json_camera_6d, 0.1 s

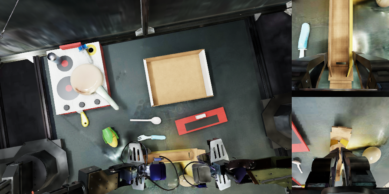R 190 216 694, -40 12 91, 17 98 -5, 0. L 15 231 735, 49 1 87, 9 99 -7, 43. Camera 767, 0 -7 -100
{"right": {"position": [0.190, 0.216, 0.694], "rotation": [0.899, -0.137, 0.416, 0.174, 0.983, -0.052], "gripper": 0.000}, "left": {"position": [0.015, 0.231, 0.735], "rotation": [0.864, -0.116, -0.490, 0.095, 0.993, -0.069], "gripper": 0.043}}

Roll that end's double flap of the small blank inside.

{"right": {"position": [0.226, 0.211, 0.691], "rotation": [0.888, -0.272, 0.371, 0.317, 0.946, -0.065], "gripper": 0.000}, "left": {"position": [0.015, 0.231, 0.735], "rotation": [0.863, -0.116, -0.492, 0.094, 0.993, -0.069], "gripper": 0.034}}
